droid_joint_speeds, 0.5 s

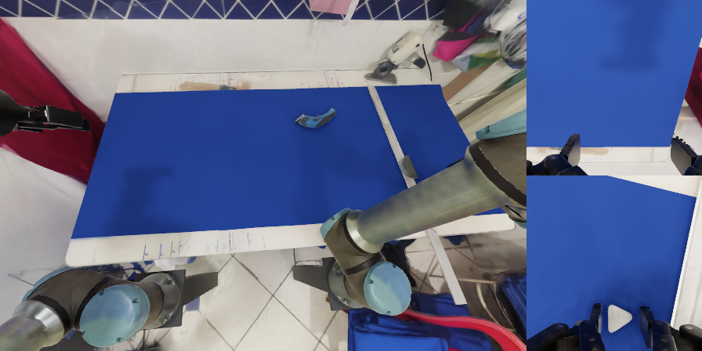R joints 23 -69 115 -137 -90 -76, 323 -751 15, 0 0 -100, -17 99 0, 40. L joints 73 -126 113 -104 -83 -14, 371 381 411, 46 0 -89, 1 100 0, 88. Camera 79 -1 763, 40 -7 -91, -8 -100 4

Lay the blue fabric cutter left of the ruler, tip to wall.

[0.09, -0.15, -0.15, 0.31, 0.00, 0.09, 0.23, 0.00, 0.00, 0.00, 0.00, 0.00, 0.00, 0.00]
